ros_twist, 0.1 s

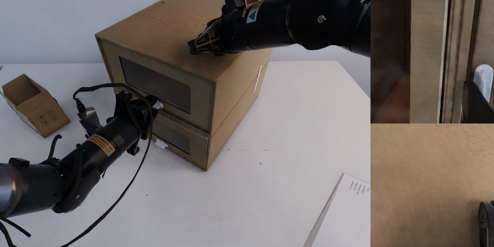R 453 5 293, 72 48 -50, 55 -83 1, 0. L 403 116 171, 86 -49 -14, 12 -7 99, 26. Camera 82 40 485, 66 1 -76, -1 -100 -2

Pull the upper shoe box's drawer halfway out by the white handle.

right_twist: {linear: {x: 0.000, y: 0.000, z: 0.000}, angular: {x: 0.00, y: 0.00, z: 0.00}}
right_gripper: {position: 0.000}
left_twist: {linear: {x: -0.003, y: 0.003, z: -0.003}, angular: {x: 0.00, y: 0.00, z: 0.00}}
left_gripper: {position: 0.026}
